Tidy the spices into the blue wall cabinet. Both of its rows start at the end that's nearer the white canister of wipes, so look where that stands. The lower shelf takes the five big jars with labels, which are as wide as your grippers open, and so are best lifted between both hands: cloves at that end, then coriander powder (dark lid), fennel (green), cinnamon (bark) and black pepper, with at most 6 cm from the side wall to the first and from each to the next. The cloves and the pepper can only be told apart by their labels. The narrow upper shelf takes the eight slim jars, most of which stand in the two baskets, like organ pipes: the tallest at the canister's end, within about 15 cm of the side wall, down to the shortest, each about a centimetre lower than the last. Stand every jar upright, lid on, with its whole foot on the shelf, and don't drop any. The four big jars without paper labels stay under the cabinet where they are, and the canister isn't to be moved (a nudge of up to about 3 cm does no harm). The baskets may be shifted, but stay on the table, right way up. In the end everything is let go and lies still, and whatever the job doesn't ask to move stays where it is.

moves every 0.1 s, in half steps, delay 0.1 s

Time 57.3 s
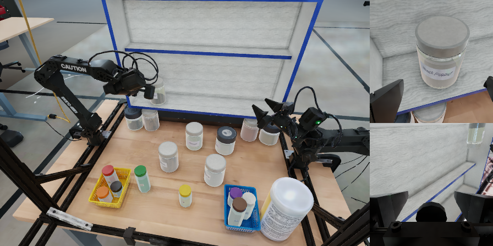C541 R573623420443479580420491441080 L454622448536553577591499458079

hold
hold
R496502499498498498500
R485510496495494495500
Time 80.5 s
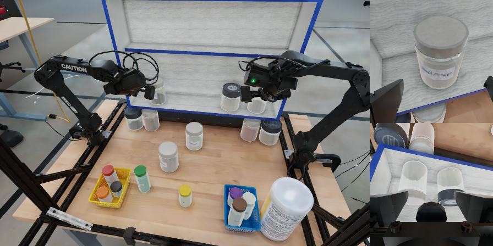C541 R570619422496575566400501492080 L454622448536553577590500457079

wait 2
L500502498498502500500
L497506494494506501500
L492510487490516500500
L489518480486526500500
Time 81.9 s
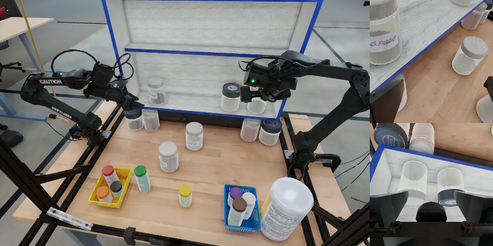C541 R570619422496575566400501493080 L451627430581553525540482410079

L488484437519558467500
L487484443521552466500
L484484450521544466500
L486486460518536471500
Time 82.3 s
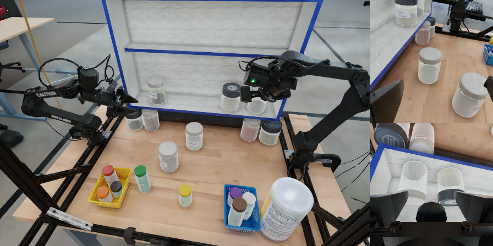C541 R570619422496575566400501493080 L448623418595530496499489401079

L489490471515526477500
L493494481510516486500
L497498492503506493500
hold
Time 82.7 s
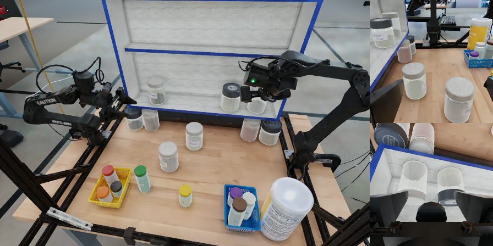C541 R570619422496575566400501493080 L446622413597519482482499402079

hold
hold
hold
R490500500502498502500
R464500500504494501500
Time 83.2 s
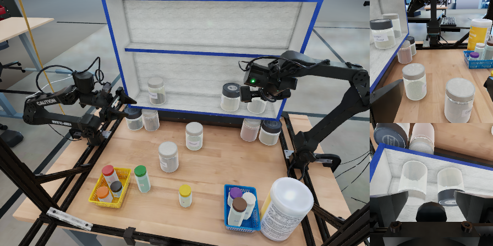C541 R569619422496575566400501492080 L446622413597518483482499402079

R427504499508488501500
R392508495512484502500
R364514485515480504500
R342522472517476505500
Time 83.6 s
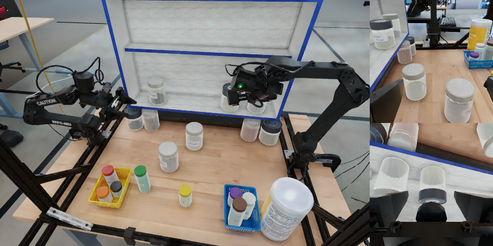C541 R553620421489570570401500484080 L446622413597518482482499402079

R331534456519472505500
R329546440521472507500
R334558421522474509500
R346570407520474509500
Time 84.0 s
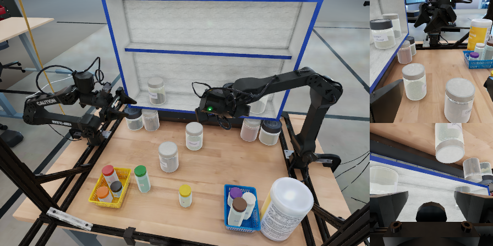C541 R520629411472560575406500465080 L446622413597518482482499402079

R365576400518476509500
R387578398517478507500
R410574405515480508500
R434564417511484506500
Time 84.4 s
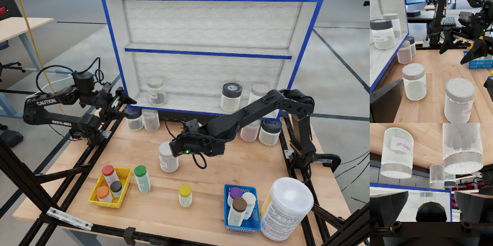C541 R494646391456548576413500450080 L446622413597518482482499402079

R456550436507488505500
R476530461505494503500
R490512485
hold
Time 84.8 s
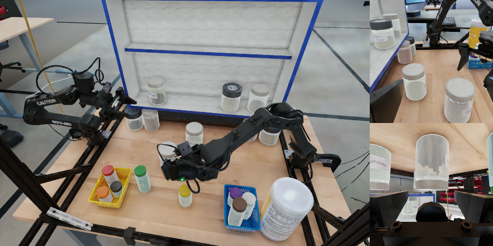C541 R487655380449543574417501444080 L446622413597518482482499402079

hold
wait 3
R500510500
R496524501
R496530503
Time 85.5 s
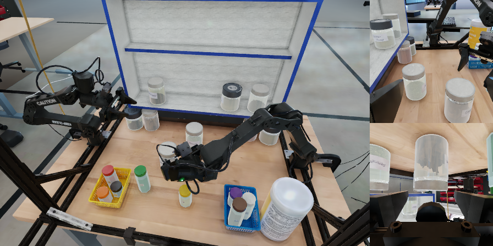C541 R486656380449543575417500444080 L446622413597518482482499402079

R496532503
R495530505
R493528505
R492528511
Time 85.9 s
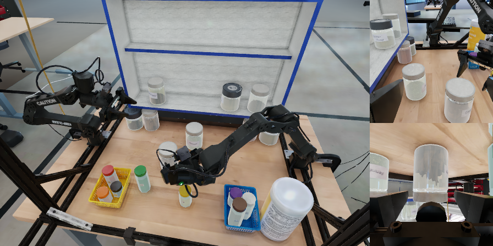C541 R485662381449543575417501444080 L446622413597518482482499402079

R492526513
R488520516
R489518518
R489514518
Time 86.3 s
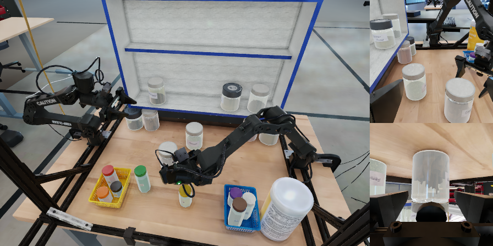C541 R483666384449543575417501444080 L446622413597518482482499402079

R488512516
R490510516
R492504511
R495502507
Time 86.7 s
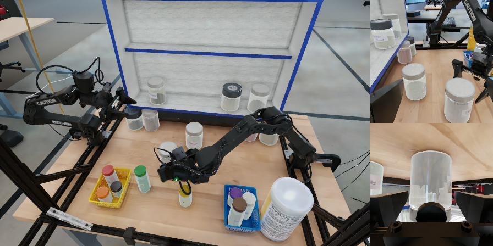C541 R481668387449543575417501444080 L446622413597518482482499402079

R495500505
R496502503500500502478
R498502500500500502478
R500502500500500500482
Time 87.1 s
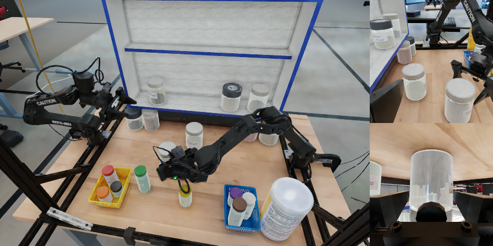C541 R480668388449543575417500444077 L446622413597518482482499402079

R502500500500500500482
R502502500500500500482
R502484500
R502464502
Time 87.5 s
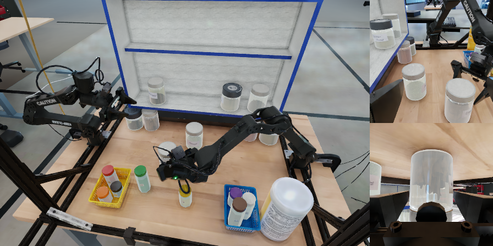C541 R481668388449543575417501444077 L446622413597518482482499402079

R502434500
R502416500
R502410500
R502414500
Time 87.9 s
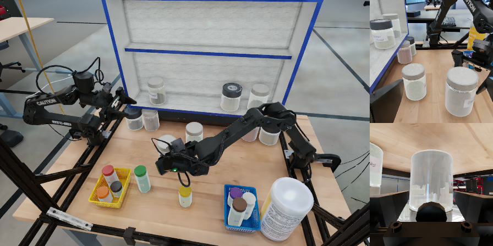C541 R481656388449543575418501443077 L446622413597518482482499402079

R502446500
R500480500
hold
hold
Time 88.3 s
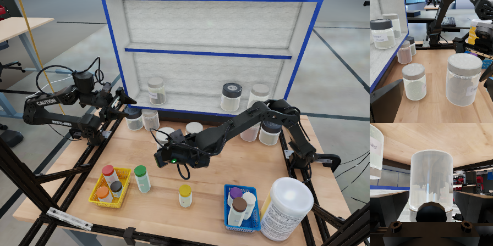C541 R481648388449543575417501444077 L446622413597518482482499402079

hold
hold
R500496500
hold
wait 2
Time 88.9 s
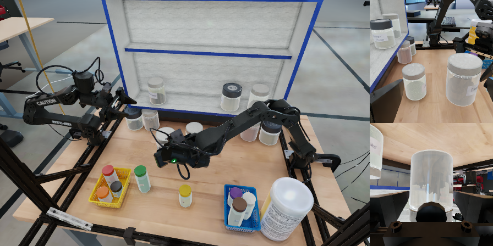C541 R481648388449543575417500443077 L446622413597518482482499402079

hold
R499492516500504500490
R493474560500512500490
R492448619500524500490
R504428667500534500490
R522420691500540500490
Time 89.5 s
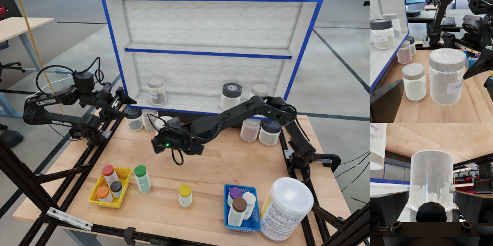C541 R480641404458543580412500453076 L446622413597518482482499402079

R541418696500540500490
R555422682500538500490
R557438643500530500490
R540462587500518500490
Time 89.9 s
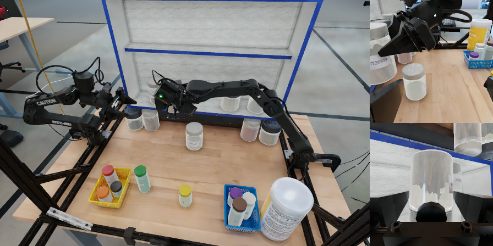C541 R487625441481543588402500479076 L446622413597518482482499402079

R517486534500506500490
R503498504
R497502496
hold
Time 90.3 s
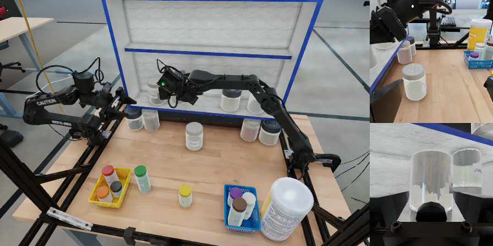C541 R491622449485543589401500483076 L446622413597518482482499402079

hold
hold
hold
R501506508
R502512516
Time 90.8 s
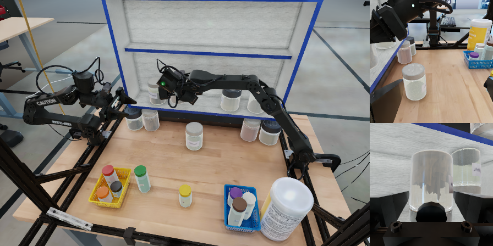C541 R491622449485543589401500483076 L446622413597518482482499402079

R503516522
R505514521
R505516519
R505516521502502500490
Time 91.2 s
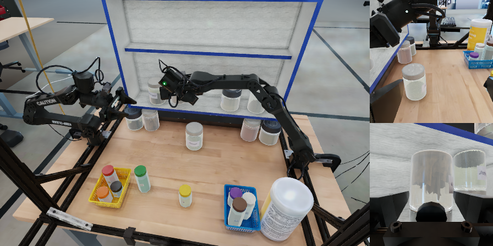C541 R491625452485543589401500483076 L446622413597518482482499402079

R505516521
R505514521
R503518518
R502518516
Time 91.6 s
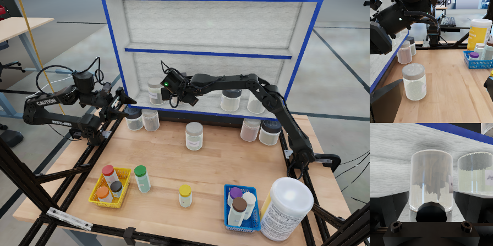C541 R492628456486542589401501484076 L446622413597518482482499402079

R502520510
R501516508
R501514504
R500510502
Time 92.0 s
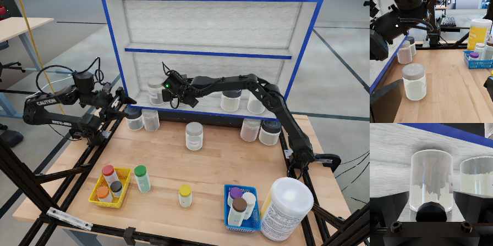C541 R493631458486542589401500484076 L446622413597518482482499402079

R500508502
R500508500
R500504500500500500514
R500500502500500500505
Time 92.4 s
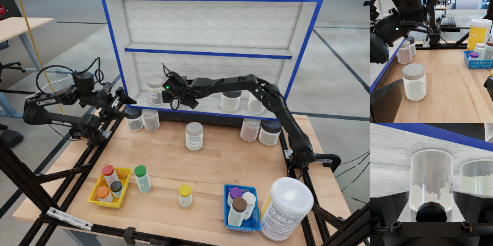C541 R493633458486542589401500484076 L446622413597518482482499402079

R500502502
hold
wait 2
R502492488
R504486475
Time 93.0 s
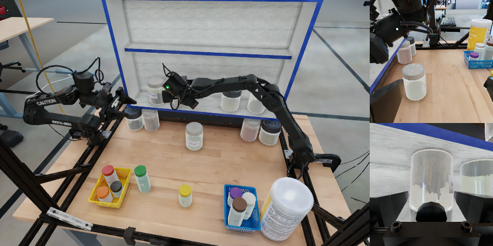C541 R493633458486542590401501484079 L446622413597518482482499402079

R507472456
R511460444
R513452431
R516446423
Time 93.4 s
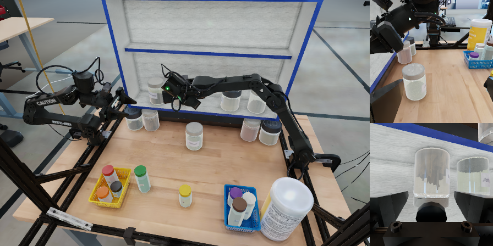C541 R494627449486542590401501484079 L446622413597518482482499402079

R511466452
R503488483
hold
hold
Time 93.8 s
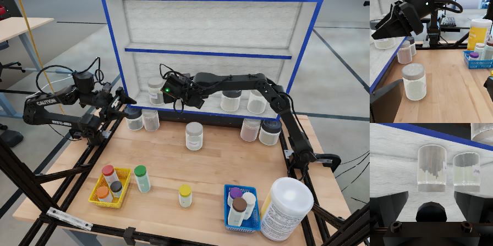C541 R496621441486542590401500484079 L446622413597518482482499402079

hold
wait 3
R501510494
R499534470
R503566443506502499500
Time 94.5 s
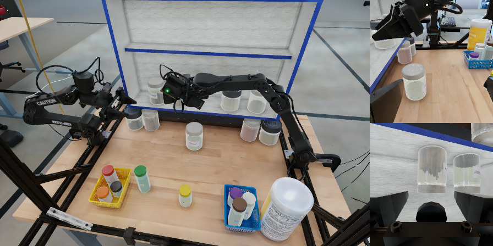C541 R496622440486542590401501484079 L446622413597518482482499402079

R512590419510502500500
R524602407514500500500
R538604405518498501500
R549594411521496505500
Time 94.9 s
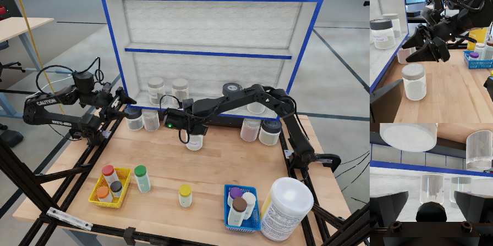C541 R500640424486535593401502484079 L446622413597518482482499402079

R551576423519492505500
R546556442515492506500
R532532469510496502500
R515512490
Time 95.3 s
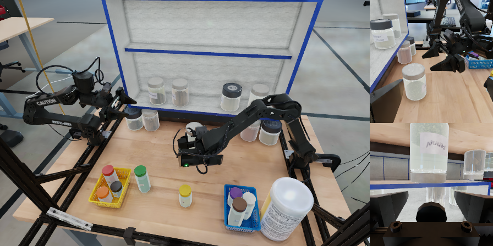C541 R509653410480523595402501480079 L446622413597518482482499402079

hold
hold
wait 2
R500510502
R498520502
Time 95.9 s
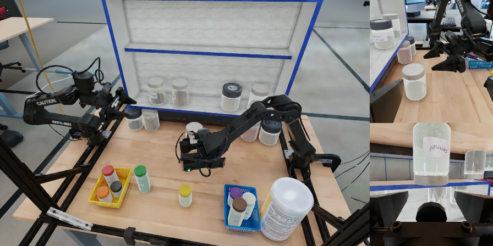C541 R510654409480521596402501480079 L446622413597518482482499402079

R499526506
R499526506
R499526508
R499524508
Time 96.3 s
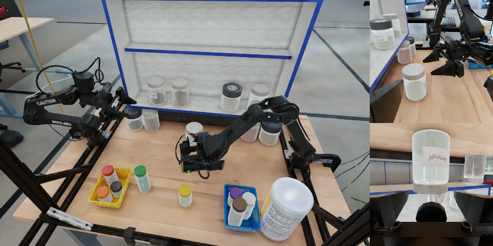C541 R510659410480521596402500480079 L446622413597518482482499402079

R500524510
R500524512
R499522516
R497518519
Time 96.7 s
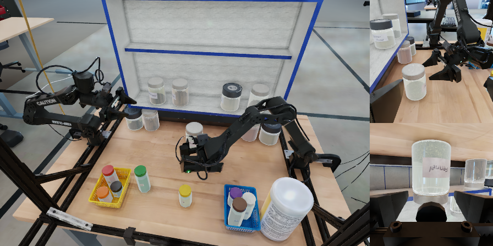C541 R509664412480521596402501480079 L446622413597518482482499402079

R497514521
R497514521
R497512519
R497508517
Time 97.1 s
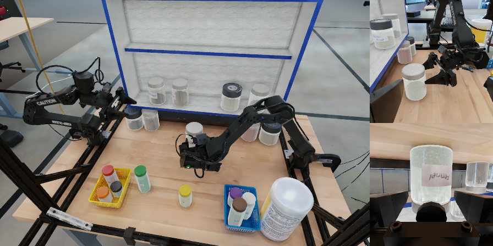C541 R509667416480521596402501479079 L446622413597518482482499402079

R498504514
R500504512
R499504508
R499500506
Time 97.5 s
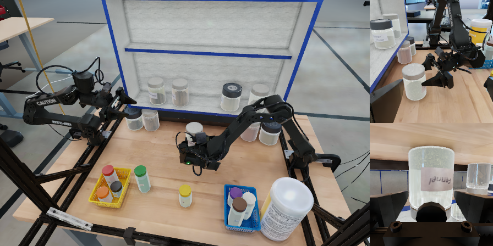C541 R508668419480521596402501479079 L446622413597518482482499402079

R501502506500500500478
R500502502500500500478
R500500500500500500481
R500500500500500500481
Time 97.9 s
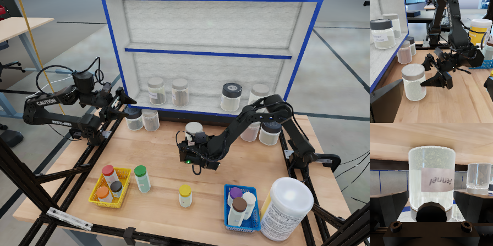C541 R508668419480521596402501479077 L446622413597518482482499402079

R502500500500500500481
R502482500
R502466500
R502440500
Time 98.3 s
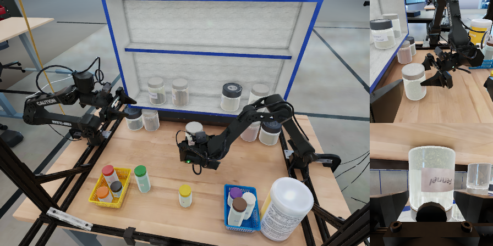C541 R508666419480522596402501479077 L446622413597518482482499402079

R502424500
R502414500
R502410500
R502410500
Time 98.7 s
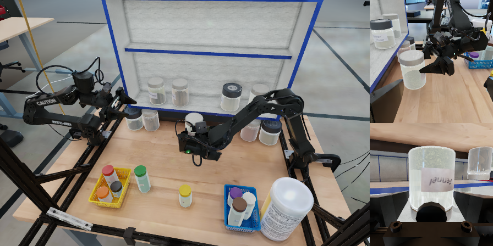C541 R508652419480522596402501479077 L446622413597518482482499402079

R504410499
R504414499
R504418499
R502452502
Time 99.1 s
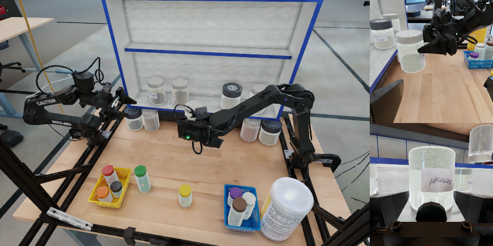C541 R508635419480522596402501479077 L446622413597518482482499402079

R502484500
hold
hold
R505494519500504500490
R518478566500514500490
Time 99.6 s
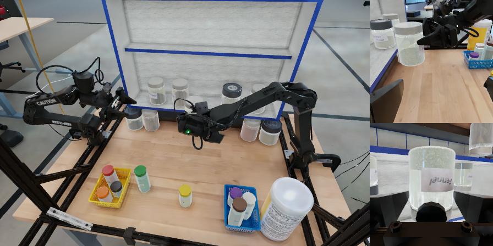C541 R508630419480521596402501479077 L446622413597518482482499402079

R540460615500524500490
R559446641500530502490
R563448630502528502490
R548464588502518502490
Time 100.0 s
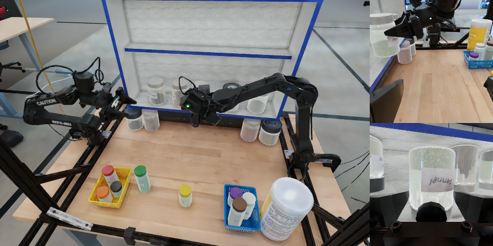C541 R516623442496521598400501495077 L446622413597518482482499402079

R522482535500508500490
R505496507
hold
hold
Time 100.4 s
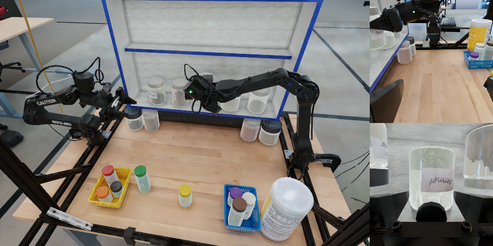C541 R520620450501521598400501501077 L446622413597518482482499402079

hold
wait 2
R501508504
R501518506
R502522510
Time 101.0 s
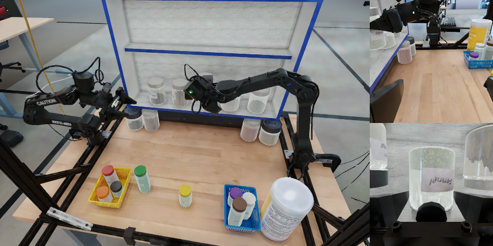C541 R521621450501521598400500501077 L446622413597518482482499402079

R502522510
R502524510
R504524510
R503524508
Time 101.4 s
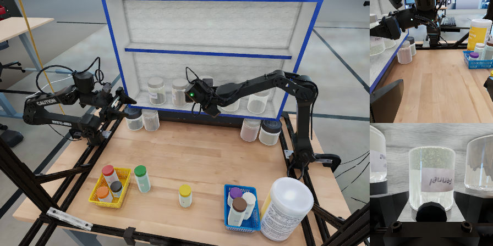C541 R521626452501521598400500501077 L446622413597518482482499402079

R501524506
R501522504
R499518504
R498514502
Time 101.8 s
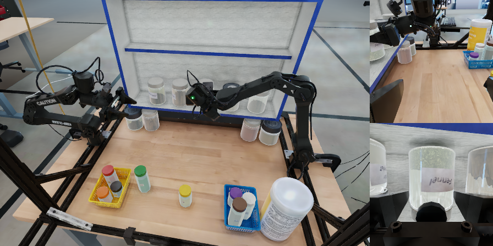C541 R521630453501521598400500501077 L446622413597518482482499402079

R500510502
R500508498
R500508500
R500504500502500500514
